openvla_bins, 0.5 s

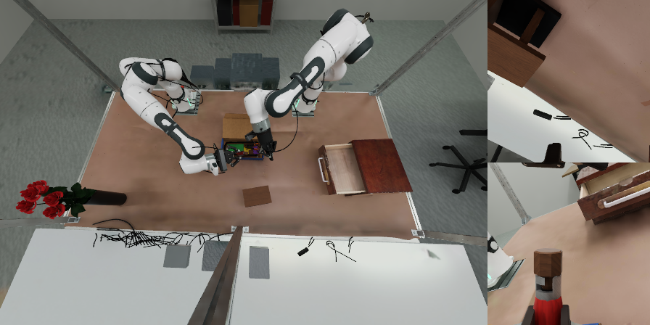R -10 -56 880, 91 -23 36, 19 97 14, 22. L 152 -22 790, 34 81 47, 73 -54 41, 0. Camera 1063, -1 -31 -95

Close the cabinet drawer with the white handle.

139 122 143 115 95 137 0 173 136 142 145 103 103 0
